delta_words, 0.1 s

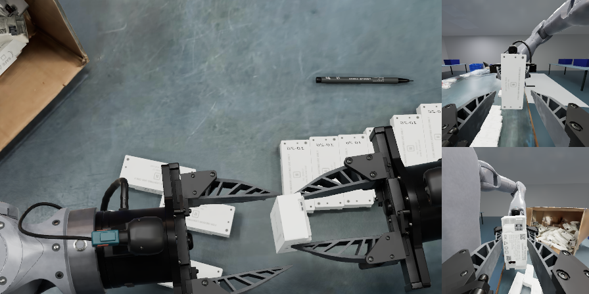R 68 563 112, -99 2 -14, -14 1 99, 37. L 49 596 109, 99 2 13, 13 0 -99, 63. Camera 857, 0 95 30, 100 0 0

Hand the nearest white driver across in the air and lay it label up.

R right 10 down 10 away 18 cw 1 tipright 5 close 12 L left 8 down 11 near 1 cw 1 tipleft 5 open 1
